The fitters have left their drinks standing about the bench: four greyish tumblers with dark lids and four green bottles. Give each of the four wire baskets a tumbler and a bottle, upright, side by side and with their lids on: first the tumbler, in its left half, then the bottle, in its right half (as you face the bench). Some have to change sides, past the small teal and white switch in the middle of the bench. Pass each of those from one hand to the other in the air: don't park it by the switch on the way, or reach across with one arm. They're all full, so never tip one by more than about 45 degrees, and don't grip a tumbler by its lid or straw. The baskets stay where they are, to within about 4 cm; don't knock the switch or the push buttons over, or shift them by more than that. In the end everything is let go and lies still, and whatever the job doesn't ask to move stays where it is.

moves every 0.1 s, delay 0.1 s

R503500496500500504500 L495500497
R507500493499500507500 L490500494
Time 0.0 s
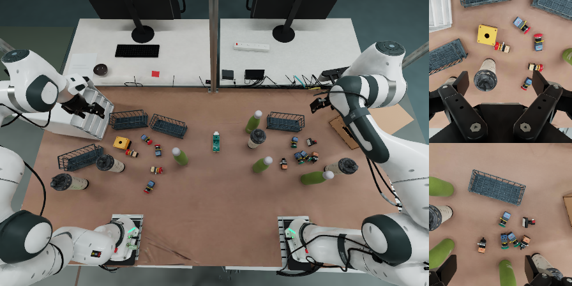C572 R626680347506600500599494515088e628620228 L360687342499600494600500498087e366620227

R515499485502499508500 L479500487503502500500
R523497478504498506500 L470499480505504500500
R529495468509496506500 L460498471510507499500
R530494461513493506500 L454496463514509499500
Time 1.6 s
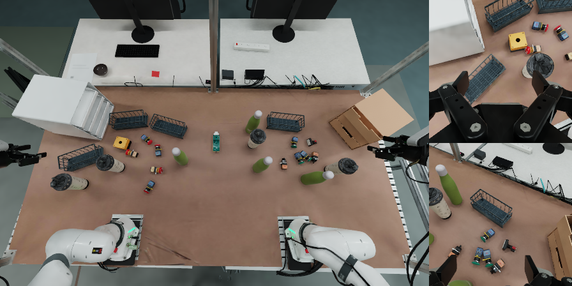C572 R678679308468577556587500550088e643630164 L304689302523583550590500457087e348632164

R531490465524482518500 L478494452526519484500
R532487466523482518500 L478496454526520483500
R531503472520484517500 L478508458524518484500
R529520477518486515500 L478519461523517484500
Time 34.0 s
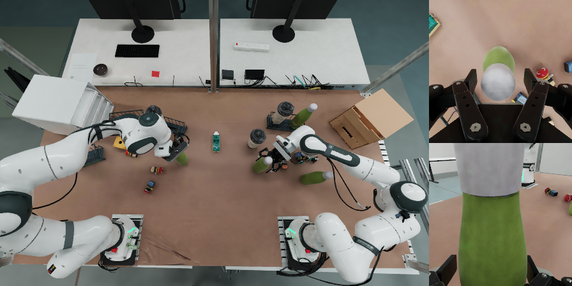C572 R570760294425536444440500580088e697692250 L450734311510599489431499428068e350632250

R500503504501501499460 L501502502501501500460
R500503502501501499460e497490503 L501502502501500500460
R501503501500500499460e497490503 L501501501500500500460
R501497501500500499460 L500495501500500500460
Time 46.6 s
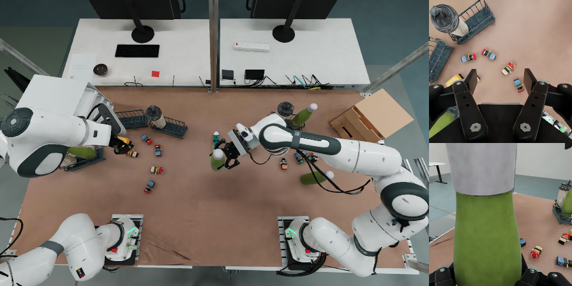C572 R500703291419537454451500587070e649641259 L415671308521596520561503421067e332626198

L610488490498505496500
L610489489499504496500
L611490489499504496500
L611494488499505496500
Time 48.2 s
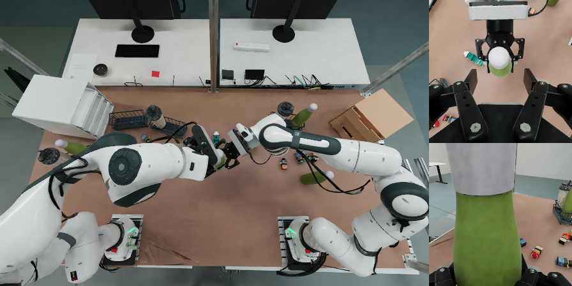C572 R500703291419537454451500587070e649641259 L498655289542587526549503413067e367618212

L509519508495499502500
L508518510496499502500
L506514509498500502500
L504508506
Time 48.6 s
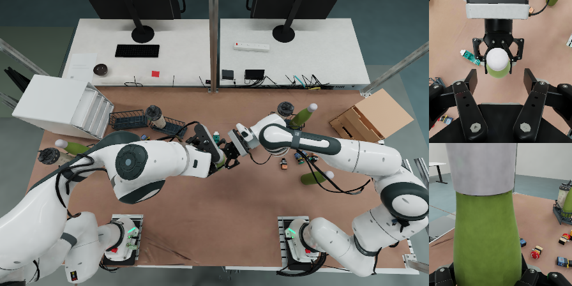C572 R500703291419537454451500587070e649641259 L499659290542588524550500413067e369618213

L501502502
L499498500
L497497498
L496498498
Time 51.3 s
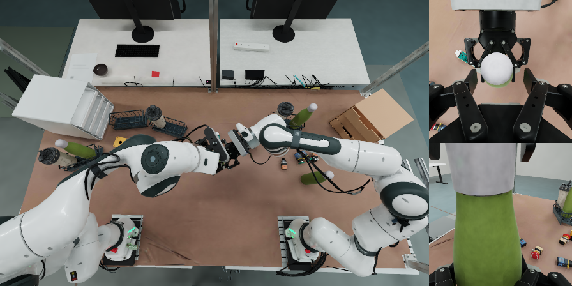C572 R500703291419537454451500587070e649641259 L505675293541588523549500413067e375618215

L509504507
L507500506
L506499506500500500460
L506499506500500500460
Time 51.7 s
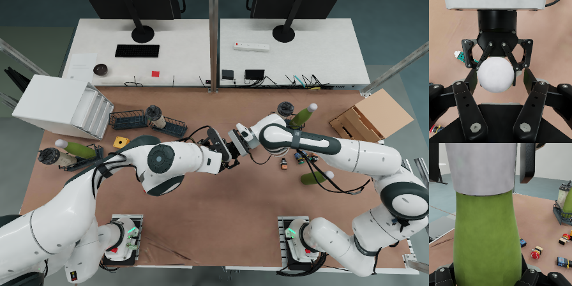C572 R500703291419537454451500587070e649641259 L506677294541588523549500413067e377619216

L506499506500500501460
L506500505500499501460
L507501502500500501460
L507501501500500501460
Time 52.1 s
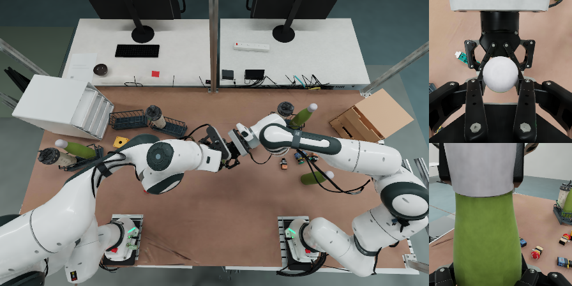C572 R500703291419537454451500587070e649641259 L506677295541588523549500413042e378619216

R498500499 L506501500500500500460
R497500498 L505501499
R497500498 L504501499
R497499498 L503501498
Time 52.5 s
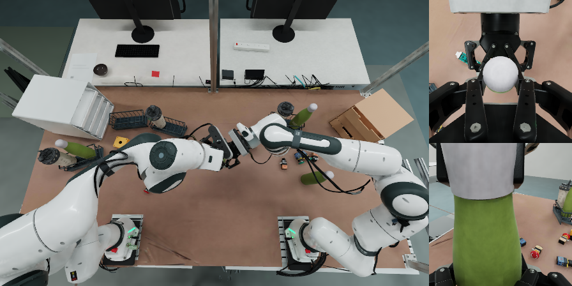C572 R500703292419537454451500587070e649641259 L507677296540589523549500413042e379619216

R497499498 L503500498
R497499498501500500518 L502500498
R497499498501500500518 L501499497
R503498502501500500518 L497499496
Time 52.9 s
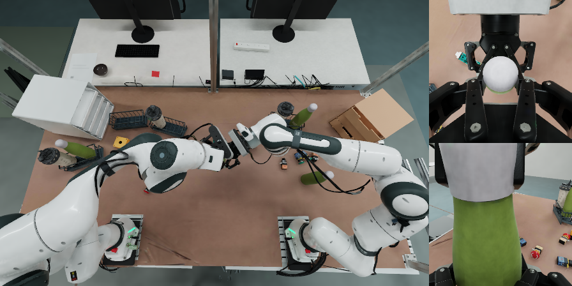C572 R500703291419537454450500587073e649641259 L508677296541589523549500413042e380619216

R509498507501500500512 L493498495
R528498518 L480495495
R545497527 L468492493
R567496540499504501500 L452486508501498500490
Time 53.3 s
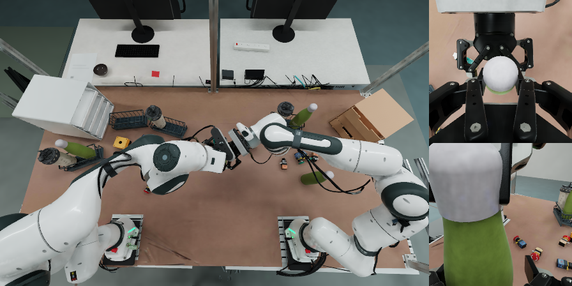C572 R501701292419536454450500587088e650641258 L509678294541588522548500412042e380619216

R582498550499507502500 L437479523500497500490
R590502552499511504500 L426477544501496501490
R591505548498513506500 L420479558501496501490
R589510542498515508500 L420485564500495501490
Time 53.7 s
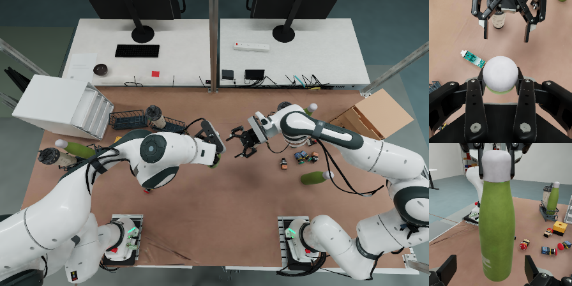C572 R522698308414533461459501591088e661641253 L499675303541588524551500414042e376618216

R586513537498516510500 L424491563499495500490
R583521534498516510500 L429493561499495500490
R581528533498517511500 L432493561499495501490
R576541533499518510500 L434498561499494501490
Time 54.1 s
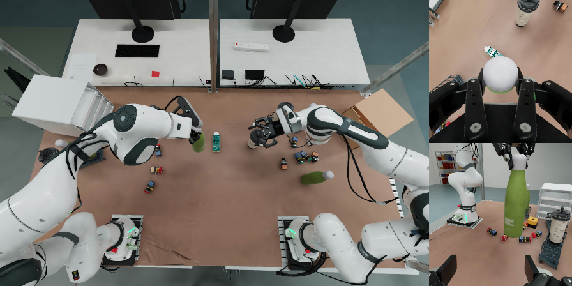C572 R547700323406526477476500597088e675645245 L480674324540588527556500417042e372618218

R573551533499519509500 L435504564499494501490
R565563530500519507500 L437514564500494501490
R559570527500518506500 L438523564500494502490
R545579519501516504500 L440530561500494502490
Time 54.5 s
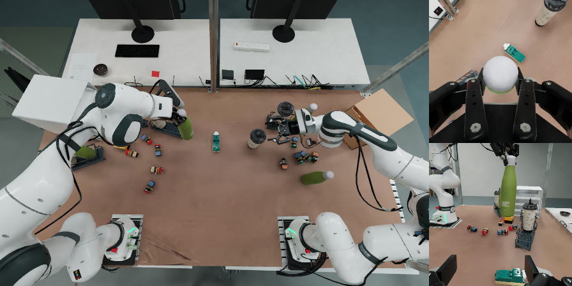C572 R569714335402519495495500600088e686653242 L463677342539588528560499420042e374619222

R534586513501514503500 L442534559500494501490
R520586505501510500500 L448535553500495501490
R509585500501507498500 L452534547500495501490
R504572498502503497500 L460528536501496501490
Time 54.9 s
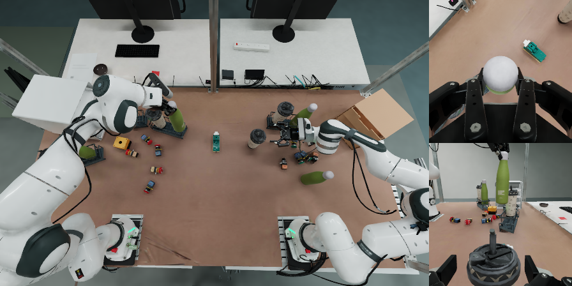C572 R579738340402517508508502600088e692665244 L450689359537588530564499423042e380622228

R504560499502502496500 L467523528501497501490
R509544502503501496500 L474515518
R513533503504501496500 L479509511
R515521503504500496500 L482501506
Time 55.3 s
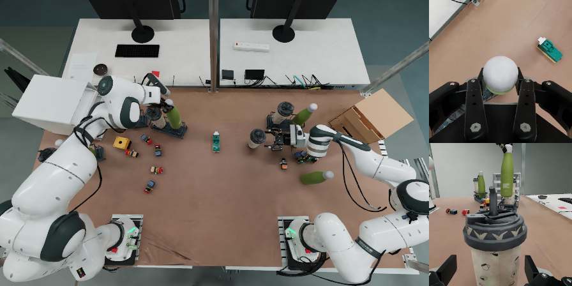C572 R576755339402518509510503599088e693674250 L444699367535589531566501425042e386624233

R515514502504500496500 L483496504
R515510501504500496500 L484492502
R515509500504500496500 L484491502
R514509500504500497500 L484492502
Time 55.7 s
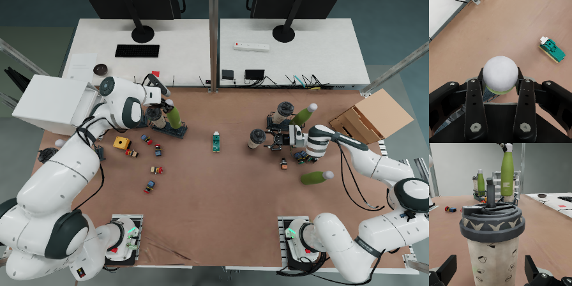C572 R577757340402518509510503599088e693676251 L444701368534589531566501425042e387625234

R514509499504500497500 L484492501
R513507499503500497500 L485493500
R510505498 L490494497
R507501498 L496495494
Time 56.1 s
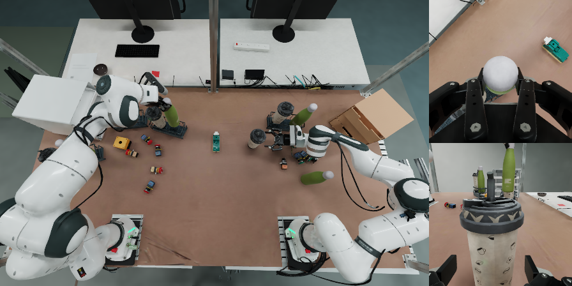C572 R579759340402520510510500599088e693676251 L440700370534588533567502426042e386625234

R504500498 L500496492
R501499497 L501498493
R499499497 L501500495
R499499496 L501502496
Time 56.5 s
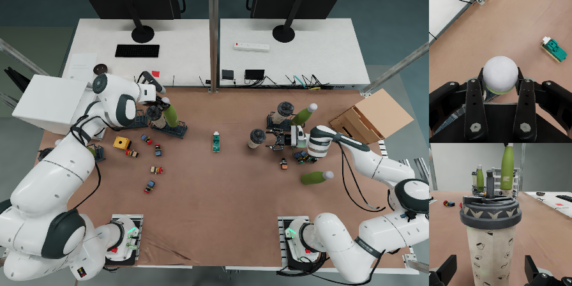C572 R580759341403520511511499599088e693676250 L439698369535588532567501426042e385624234

R499499496 L501503497
R499499496 L501503497
R499499497 L500502498
R500499498
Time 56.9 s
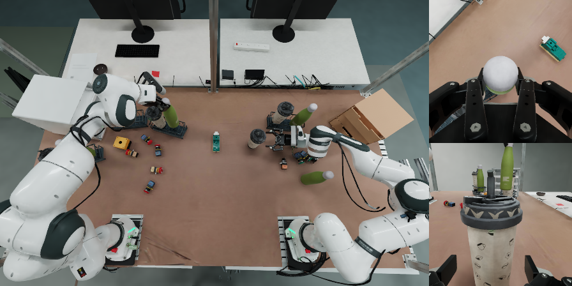C572 R580759340403520510511499599088e693676250 L440699368535588531566500425042e385624233

R500499498
hold
hold
hold
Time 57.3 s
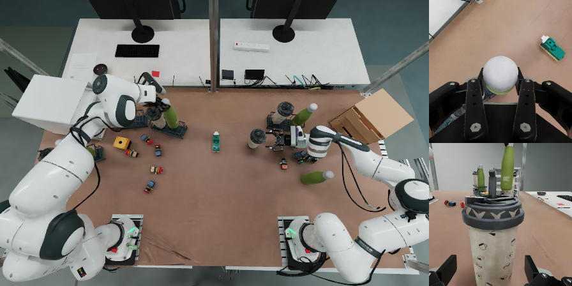C572 R580759340403521510510499599088e693675250 L440699368535588531566500425042e385624233

hold
hold
hold
hold
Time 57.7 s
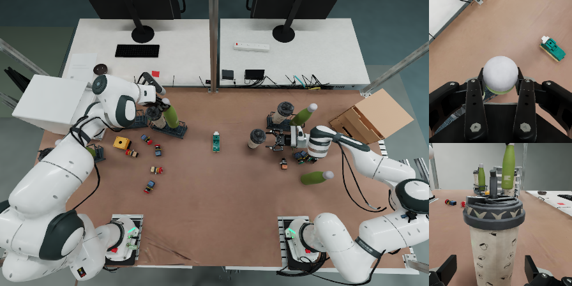C572 R580759340403521510510499600088e693675250 L440699368535588531567500425042e385624233

hold
R490499502
R481499503 L499500500
R465500505 L498500499501499499490
R451502508 L497500498502499498490
R450502510 L496503497502500498490
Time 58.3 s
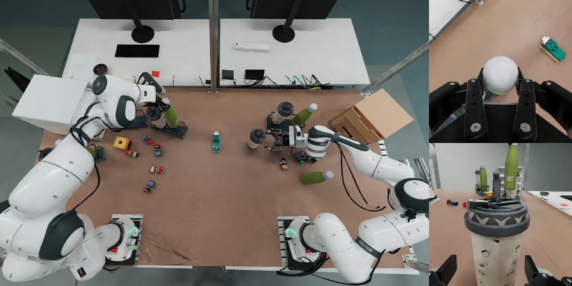C572 R576758339403522508508498600088e692675252 L439699368535588532567501426042e384624233

R453502511499503502500 L496505495502500497490
R469502511499504503500 L497510495501500497490
R483502511498504504500 L499515495501500497490
R493501511498505505500 L502523496500500497490
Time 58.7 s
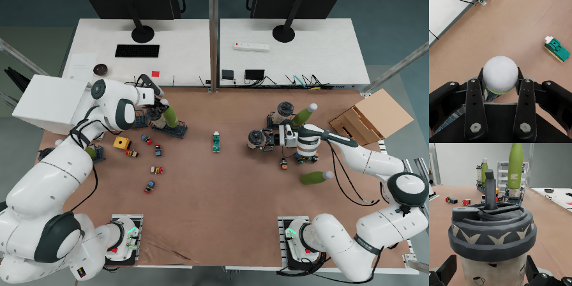C572 R564759339403525507506498600088e687675257 L437701368535587534567502426042e383623232

R497501512498505506500 L504530497500500496490
R497500511499505506460 L504538499500500497490
R497500511499504506460 L503545502
R497500509499504505460 L501544505
